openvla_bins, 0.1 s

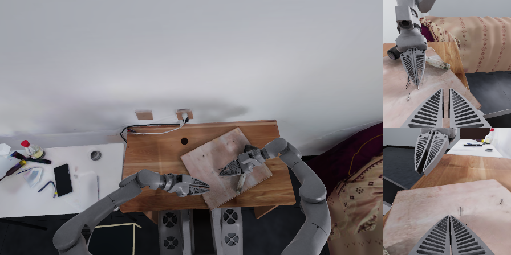R 161 246 1308, -79 48 38, -29 -84 46, 0. L 75 299 1213, 85 24 48, 2 88 -47, 11. Camera 1302, -1 -47 -88

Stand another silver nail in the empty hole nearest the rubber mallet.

129 126 125 127 129 127 0 128 128 128 128 128 128 25
